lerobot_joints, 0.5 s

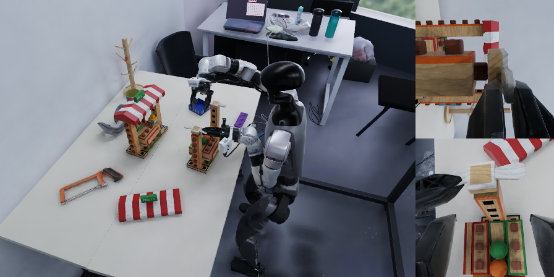R joints -116 -37 59 39 52 59 75, 322 33 279, -5 76 -65, 97 -12 -21, 49. L joints -16 1 -40 -47 -43 -33 65, 278 103 231, 98 18 1, -1 0 100, 5. Camera 13 864 972, 23 -68 -70, -95 -31 0
{"right_j1.pos": -116.0, "right_j2.pos": -36.9, "right_j3.pos": 59.1, "right_j4.pos": 39.1, "right_j5.pos": 52.0, "right_j6.pos": 58.8, "right_j7.pos": 75.5, "right_grip.pos": 60, "left_j1.pos": -16.4, "left_j2.pos": 0.7, "left_j3.pos": -40.3, "left_j4.pos": -47.4, "left_j5.pos": -42.6, "left_j6.pos": -32.5, "left_j7.pos": 64.7, "left_grip.pos": 6}

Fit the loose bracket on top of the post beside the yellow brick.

{"right_j1.pos": -116.0, "right_j2.pos": -36.9, "right_j3.pos": 59.1, "right_j4.pos": 39.1, "right_j5.pos": 52.0, "right_j6.pos": 58.8, "right_j7.pos": 75.5, "right_grip.pos": 61, "left_j1.pos": -17.1, "left_j2.pos": 2.5, "left_j3.pos": -41.4, "left_j4.pos": -46.6, "left_j5.pos": -42.9, "left_j6.pos": -35.0, "left_j7.pos": 65.6, "left_grip.pos": 0}
